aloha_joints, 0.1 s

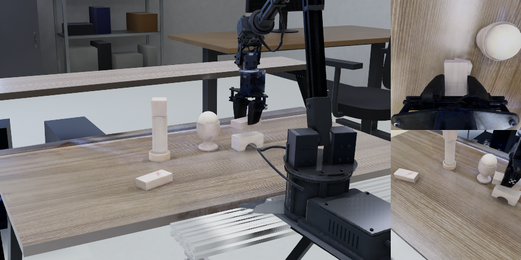R joints -17 19 11 0 61 61, 329 -96 70, 1 0 -100, 98 21 1, 29. Camera -542 491 345, 85 -45 -28, -47 -88 0
[-0.291, 0.338, 0.189, -0.006, 1.069, 1.056, 0.55]

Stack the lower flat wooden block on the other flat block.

[-0.230, 0.209, 0.319, -0.005, 1.051, 1.103, 0.35]
